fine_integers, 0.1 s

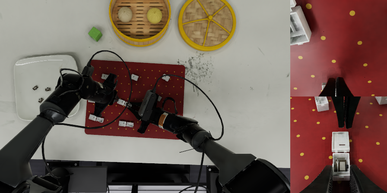R 263 47 16, 28 81 -52, 94 -33 0, 15. L 290 111 31, -10 -29 -95, 94 -33 0, 0. Camera 267 6 696, 5 0 -100, 3 -100 1
26252,4740,1592,-19056,-13430,-10705,1478,29017,11088,3150,23913,17016,-3761,0

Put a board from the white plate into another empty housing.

26226,4759,1595,-19057,-13429,-10705,0,28703,11698,3750,23434,16369,-4875,0
